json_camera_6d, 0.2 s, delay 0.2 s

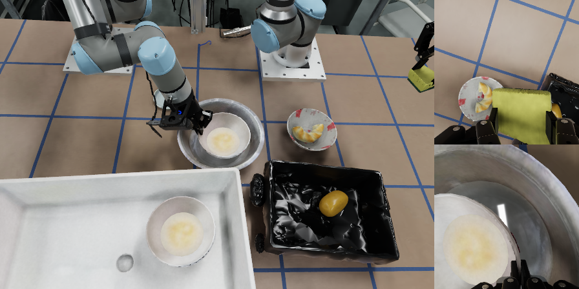R -55 -42 867, 26 51 82, -95 0 30, 6. L 457 -151 618, -6 50 87, 36 82 -45, 47. Camera 798, 6 -50 -86
{"right": {"position": [-0.055, -0.042, 0.867], "rotation": [-0.153, 0.859, -0.488, -0.953, 0.003, 0.304], "gripper": 0.006}, "left": {"position": [0.457, -0.151, 0.618], "rotation": [0.932, -0.281, 0.231, 0.357, 0.821, -0.445], "gripper": 0.047}}

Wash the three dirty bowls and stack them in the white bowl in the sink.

{"right": {"position": [-0.054, -0.045, 0.862], "rotation": [-0.152, 0.860, -0.487, -0.953, 0.002, 0.303], "gripper": 0.000}, "left": {"position": [0.458, -0.151, 0.618], "rotation": [0.932, -0.280, 0.231, 0.357, 0.821, -0.445], "gripper": 0.007}}
